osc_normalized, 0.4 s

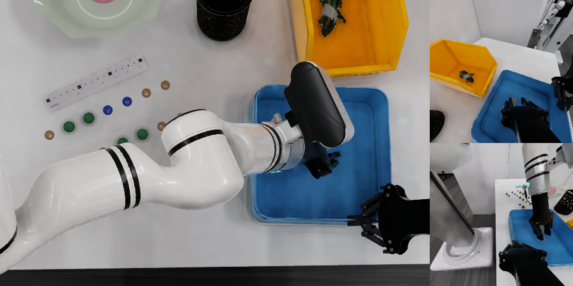R 218 -216 52, 2 67 -74, 100 -3 1, 3. L 329 -184 38, 20 -56 -80, -93 -37 2, 27. Camera 149 2 850, 22 -3 -98, -1 -100 3

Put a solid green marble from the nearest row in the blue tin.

[0.000, 0.000, 0.000, 0.000, 0.000, 0.000, 1.00, -0.033, 0.541, 0.313, 0.328, 0.139, 0.032, 0.14]
